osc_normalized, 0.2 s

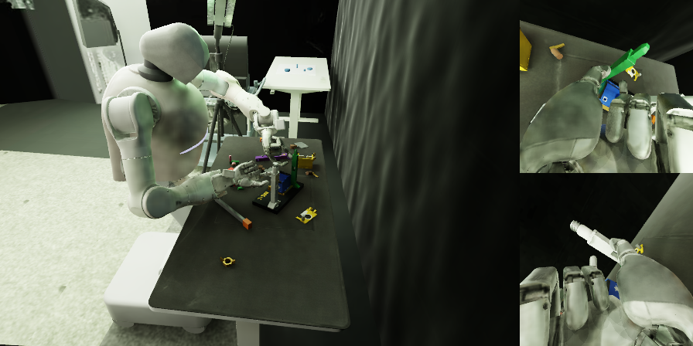R 430 -65 148, 81 -47 36, -40 -88 -25, 42, tips -55 -69 198, -53 -120 197, -28 -79 96, -7 -84 89, 10 -90 78. L 509 78 149, 85 -40 -35, -48 -85 -20, 31, tips -44 74 195, -42 112 194, -26 77 97, -6 79 93, 13 85 83. Camera 473 -1095 816, -6 84 -53, 100 7 0

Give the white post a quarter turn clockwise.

[-0.014, 0.007, 0.004, 0.000, 0.000, 0.000, 0.07, 0.000, 0.000, 0.000, 0.000, 0.000, 0.000, 0.000, 0.000, 0.000, 0.000, 0.000, 0.000, 0.000, 0.000, 0.000, 0.000, 0.000, 0.000, 0.000, 0.000, 0.000, 0.32, 0.000, 0.000, 0.000, 0.000, 0.000, 0.000, 0.000, 0.000, 0.000, 0.000, 0.000, 0.000, 0.000, 0.000, 0.000]
